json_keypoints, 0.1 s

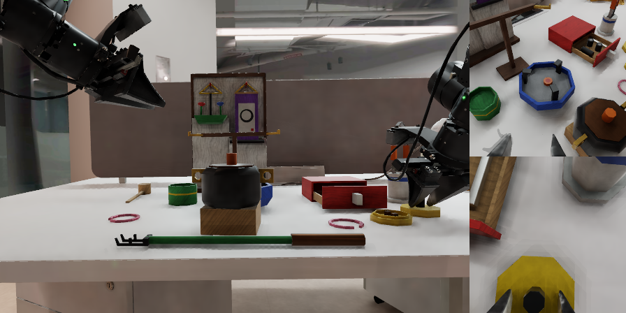R 465 -312 25, 56 12 -82, 20 -98 0, 32. L 407 123 189, 66 -63 -42, -69 -72 0, 28. Camera -32 -14 118, 100 3 -3, 3 -100 -2
{"right": {"points": [397.3, -326.1, 123.6, 459.5, -286.9, 25.3, 469.6, -337.4, 25.1]}, "left": {"points": [328.0, 197.9, 238.9, 390.2, 105.3, 188.7, 423.2, 139.8, 188.6]}}

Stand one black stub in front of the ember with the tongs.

{"right": {"points": [393.5, -328.1, 134.9, 455.7, -288.7, 36.6, 465.9, -340.1, 36.4]}, "left": {"points": [328.2, 198.0, 238.9, 390.2, 105.2, 188.6, 423.6, 140.2, 188.5]}}
